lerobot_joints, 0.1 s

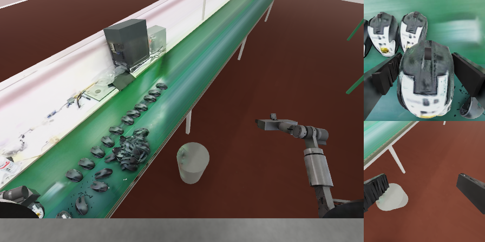R joints 106 -70 -70 -78 12 53 -10, 699 -505 337, 73 0 -69, 1 -100 0, 96. L joints 94 84 -137 -77 7 61 -28, 269 811 122, 15 22 -96, 82 -58 0, 62. Torso joints 408. Base. Camera 63 2 1153, 61 -1 -79, 0 -100 1
{"right_j1.pos": 106.1, "right_j2.pos": -69.7, "right_j3.pos": -69.6, "right_j4.pos": -77.9, "right_j5.pos": 12.5, "right_j6.pos": 53.4, "right_j7.pos": -9.9, "right_grip.pos": 100, "left_j1.pos": 94.3, "left_j2.pos": 84.3, "left_j3.pos": -136.9, "left_j4.pos": -77.1, "left_j5.pos": 7.1, "left_j6.pos": 61.0, "left_j7.pos": -28.2, "left_grip.pos": 65, "t1.pos": 408.0, "forward.pos": 0.0, "left.pos": 0.0, "turn_left.pos": 0.0}

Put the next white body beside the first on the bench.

{"right_j1.pos": 106.1, "right_j2.pos": -69.7, "right_j3.pos": -69.6, "right_j4.pos": -77.9, "right_j5.pos": 12.5, "right_j6.pos": 53.4, "right_j7.pos": -9.9, "right_grip.pos": 99, "left_j1.pos": 101.9, "left_j2.pos": 88.3, "left_j3.pos": -131.8, "left_j4.pos": -74.5, "left_j5.pos": 8.7, "left_j6.pos": 50.4, "left_j7.pos": -36.5, "left_grip.pos": 62, "t1.pos": 408.0, "forward.pos": 0.0, "left.pos": 0.0, "turn_left.pos": -0.3}
